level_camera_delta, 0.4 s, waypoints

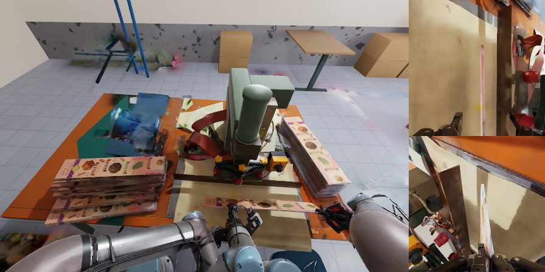R 522 810 290, -73 47 49, -6 67 -74, 5. L 111 774 272, -1 72 70, 5 -70 72, 60. Camera 954, 0 72 69, 100 0 0

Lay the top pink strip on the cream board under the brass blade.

R500500500500500500495 L500546543499500497460
